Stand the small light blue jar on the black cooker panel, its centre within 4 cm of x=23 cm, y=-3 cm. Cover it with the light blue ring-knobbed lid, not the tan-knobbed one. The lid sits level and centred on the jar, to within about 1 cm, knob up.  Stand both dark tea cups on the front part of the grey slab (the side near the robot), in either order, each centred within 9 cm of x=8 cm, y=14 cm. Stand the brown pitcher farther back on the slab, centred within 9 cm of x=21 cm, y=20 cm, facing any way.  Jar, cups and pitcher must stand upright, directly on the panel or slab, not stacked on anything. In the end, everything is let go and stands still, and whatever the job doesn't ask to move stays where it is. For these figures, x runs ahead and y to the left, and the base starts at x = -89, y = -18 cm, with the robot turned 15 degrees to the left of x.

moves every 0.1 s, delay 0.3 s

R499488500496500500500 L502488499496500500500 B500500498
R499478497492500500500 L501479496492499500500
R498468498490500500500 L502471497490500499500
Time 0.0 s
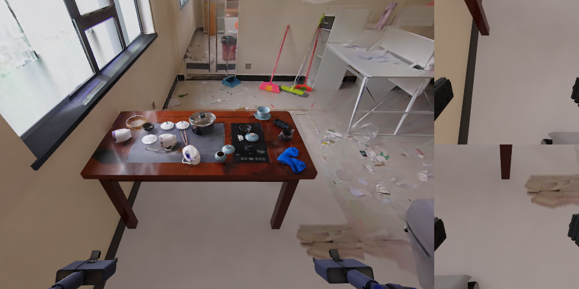C541 R609717331499581559600499502082e616646203 L392715328497580560600502503082e393645198 E500542

R498463498489501501500 L503466496488500499500
R498460499488501501500 L503462497487499500500
R497459498487500500500 L504460496487499500500
R497457500488500500500 L504458497487500499500
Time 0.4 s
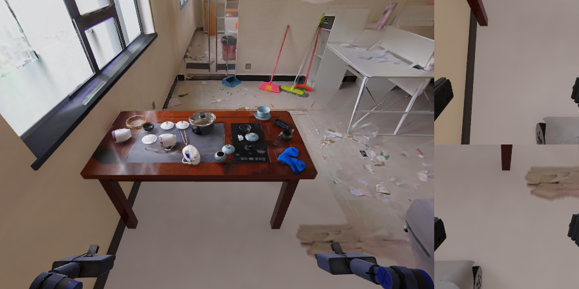C541 R607704331499588547600500502082e616646211 L394702327498588548600501503082e391645206 E500542

R498457500488500500500 L504459497487500499500
R498456500487500500500 L504459499487499500500
R498457500487500500500 L505459498487499500500
R497457500488500500500 L505458498487499499500
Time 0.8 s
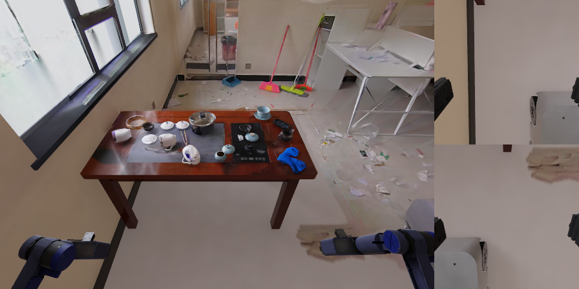C541 R606687330499595531600500503082e616647226 L396686325499595531600501502082e391645221 E500542

R497457500488500500500 L505459499487499499500
R498462500489500500500 L505463499489499500500
R498467500490501500500 L504468499490500500500
R499483501495501500500 L502484500494500499500
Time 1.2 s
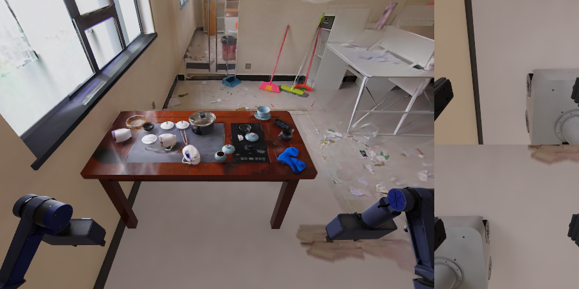C541 R605667329500599512600500503082e617642248 L398667324499599512600501501082e392642242 E500542

R500497501 L500497501e496497505
R501502499 L499503498e494500499
R501502499 L498502498
R500502499 L499502499
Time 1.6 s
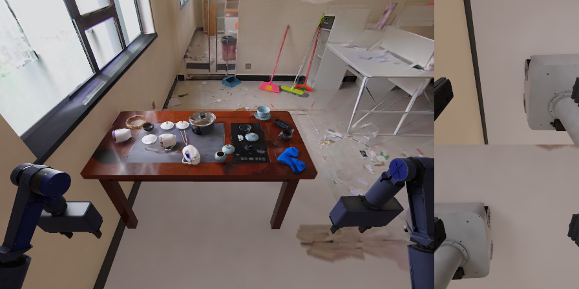C541 R604656330500600502600500503082e616637261 L400656325500600501600500501082e394637256 E500542

L499503499
L499502499
hold
hold
hold
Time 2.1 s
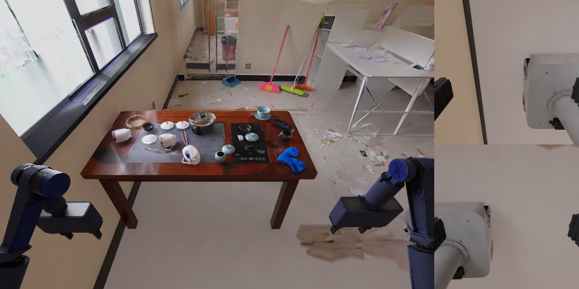C541 R604656329500600501600500502082e616637261 L400656324501600500600499501082e393637256 E500542

B505500500
B510501500
B515502500
B518502500
B519503500
B519503500
B519503500
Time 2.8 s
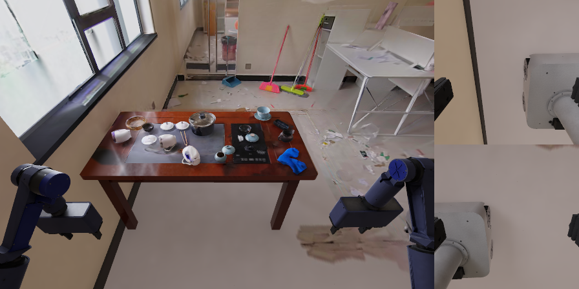C541 R602657327500600501600500502082e614638259 L397657323500600500600500501082e390638254 E500542

B519503500
B519503500
B519503499
B519503500
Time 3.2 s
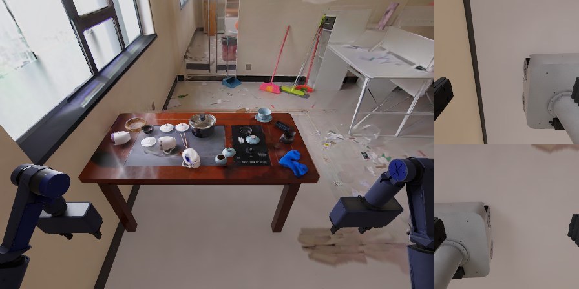C541 R602659326500600501600500502082e615640258 L398659320500600500600500501082e391639252 E500542

B519503500
B519503500
B519503500
B520503499
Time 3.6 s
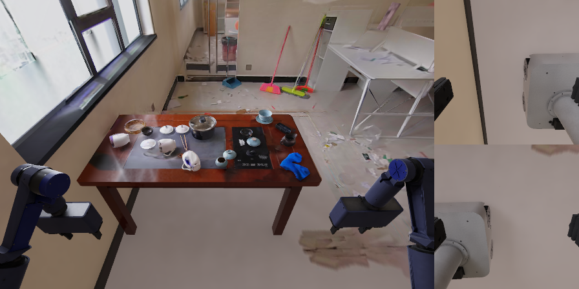C541 R600660329500600501600500501082e611641261 L395660326500600500600500500082e388641258 E500542

B520503500
B520503500
B519503500
B519503500
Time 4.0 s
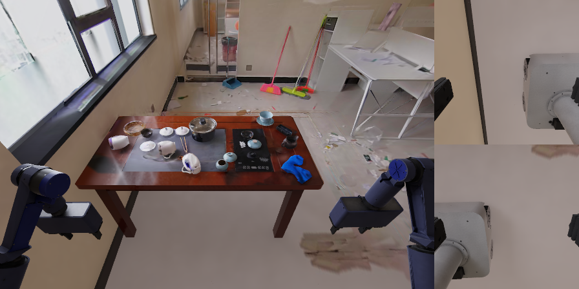C542 R601664325500600501600500501082e613645257 L396665321500600500600500500082e389645253 E500542

B519503499
B519503500
B519503500
B519503500
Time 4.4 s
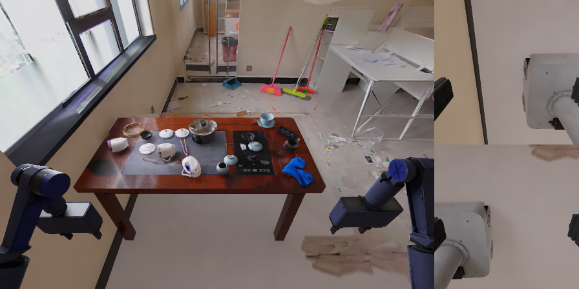C541 R601661329500600501600500503082e614642261 L397661323500600500600500502082e391642255 E500542

B519503500
B519503500
B519503500
B519503499
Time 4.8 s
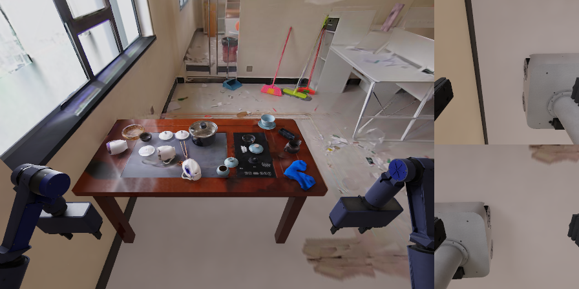C541 R601659328500600501600500501082e612639260 L397659326500600500600500500082e389639257 E500542

B519503500
B519503500
B519503500
B519503500
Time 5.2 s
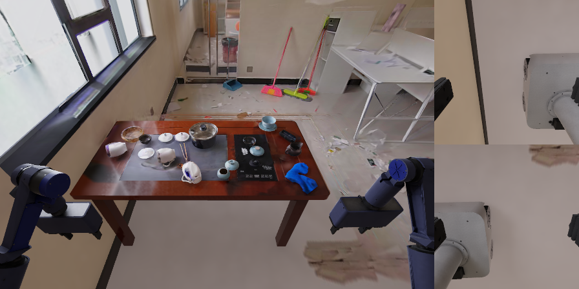C541 R602659329500600501600500502082e614640260 L397660325500600500600500501082e390640256 E500542

B520503500
B520503500
B520503500
B519503499
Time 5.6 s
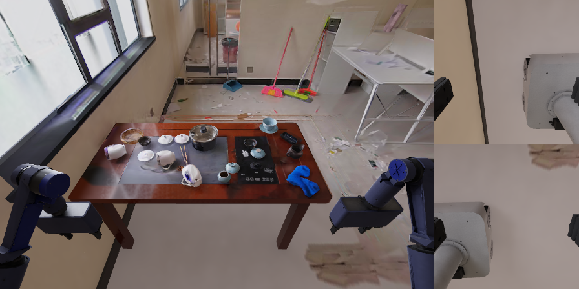C541 R600659329500600501600500502082e612640261 L396660325500600500600500501082e389640256 E500542

B519504499
B519504500
B519503500
B519503500
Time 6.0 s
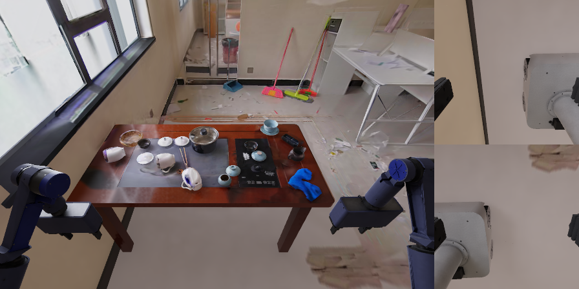C543 R602661326500600501600500502082e614641258 L397661320500600500600500502082e391641251 E500542

B519503500
B519503500
B519503500
B519503499
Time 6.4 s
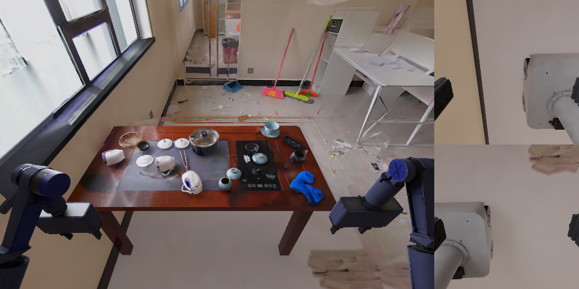C541 R602664326500600501600500501082e614644258 L398664322500600500600500500082e391644254 E500542

B519503500
B519503500
B519503499
B519503500
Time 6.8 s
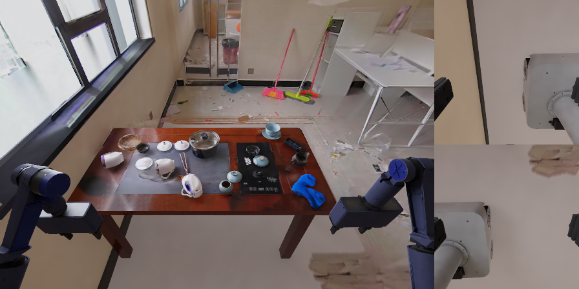C542 R600659333500600501600500502082e612640265 L396660329500600500600500501082e389640260 E500542

B519503500
B519503499
B520503500
B520503500
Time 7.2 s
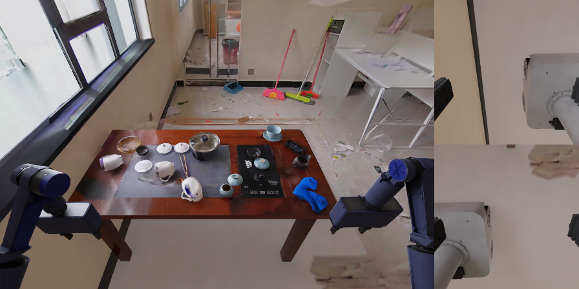C541 R600658328500600501600500502082e612638260 L395658324500600500600500501082e388638256 E500542

B520503500
B519503500
B519503500
B519503500
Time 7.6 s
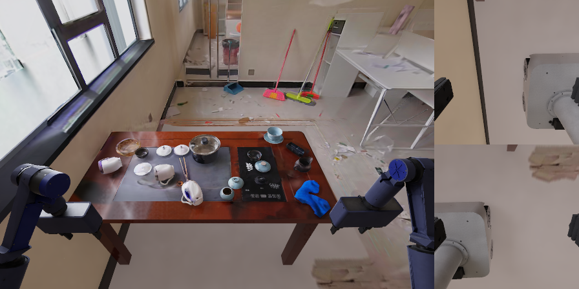C541 R600659331500600501600500502082e612639263 L396659326500600500600500501082e389639257 E500542

B519504500
B519504500
B519503500
B519503499
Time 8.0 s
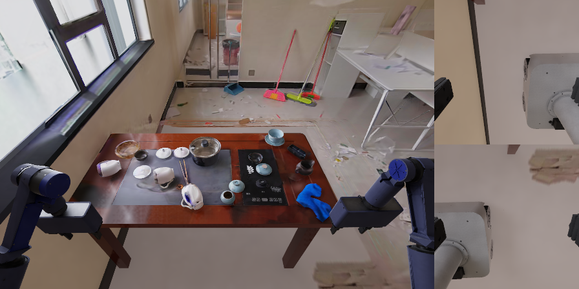C541 R601659328500600501600500502082e613639260 L396659324500600500600500501082e389639255 E500542

B519503499
B519503500
B519503500
B519503500
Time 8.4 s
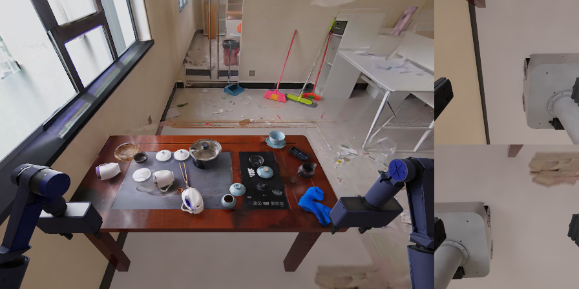C541 R601660329500600501600500501082e612640261 L396660326500600500600500500082e389640257 E500542

B520503500
B520503500
B520503500
B519503500
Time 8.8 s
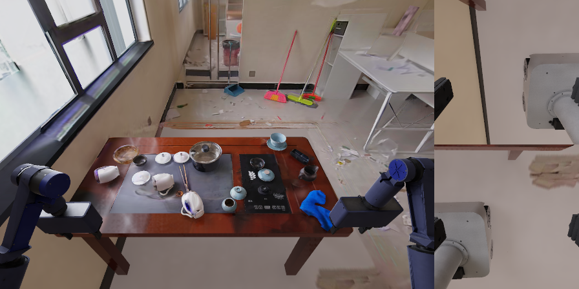C541 R601659328500600501600500501082e612640260 L396659325500600500600500500082e389639256 E500542

B519503500
B519503500
B519503499
B519503499
